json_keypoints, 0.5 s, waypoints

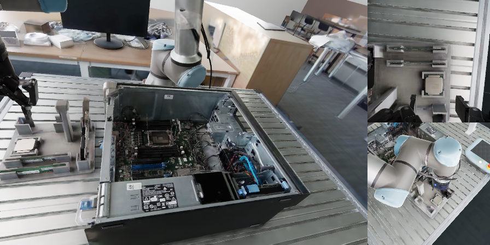R 349 -428 135, -1 0 -100, 7 -100 0, 58. Camera 774 -177 505, -70 31 -64, 22 95 22
{"arm": {"points": [350.1, -427.9, 255.0, 346.7, -389.1, 135.0, 351.9, -466.8, 135.0]}}

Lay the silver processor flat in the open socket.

{"arm": {"points": [348.5, -431.1, 148.2, 344.2, -392.0, 28.3, 350.7, -469.9, 28.2]}}
